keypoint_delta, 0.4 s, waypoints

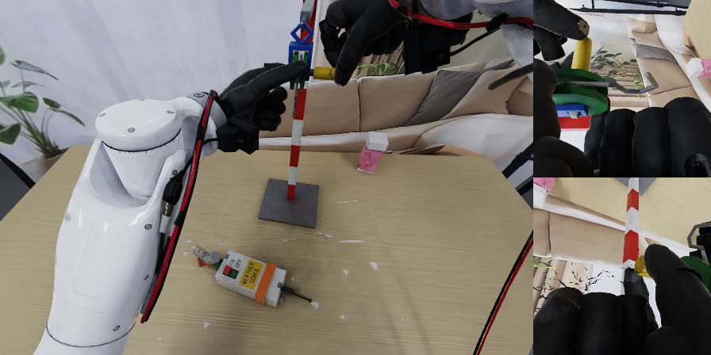R 102 159 354, -49 86 11, -17 3 -98, 14, tips 15 -137 198, 21 -149 187, -4 -128 129, 4 -129 100, 23 -132 101. L 49 172 360, 90 -43 7, 17 50 85, 48, tips -27 127 200, -11 184 193, -21 139 96, -6 135 87, 10 128 81. Camera 621, -1 74 68, 100 1 0

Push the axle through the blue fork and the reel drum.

R490500501497500486502499514t499500500i500500500 L500499500492476460508523540t499500500i500500500
